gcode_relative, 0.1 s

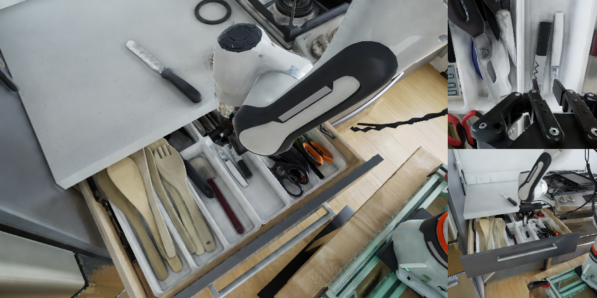R 478 164 -85, 0 0 -100, 13 99 0, 27. Camera 222 414 574, 35 -29 -89, -64 -77 0

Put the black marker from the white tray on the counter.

G91 G1 X-0.2 Y0.0 Z-2.1 A0.0 B0.0 C0.0 S27.0
